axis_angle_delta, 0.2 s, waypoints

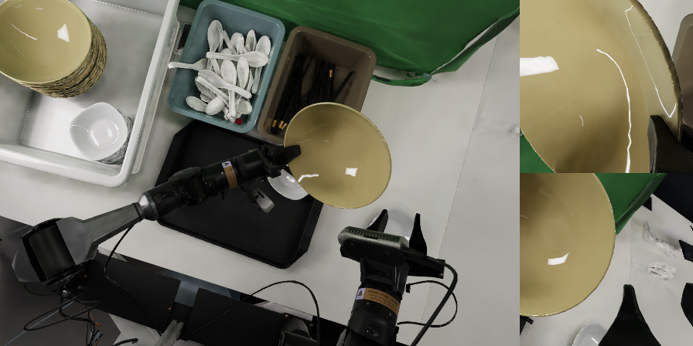R 335 -333 395, 83 -19 -52, 13 -85 51, 44. L 416 -149 219, 60 -78 -20, 26 42 -87, 3. Camera 301 -111 966, 7 2 -100, 30 -95 0

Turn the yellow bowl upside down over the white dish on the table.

right position: 0.0 0.1 0.0; rotation: 0.46 -0.47 0.76 0.6; gripper: 4.5
left position: 2.4 -4.3 1.2; rotation: -0.43 -0.86 -0.28 17.3; gripper: 0.0
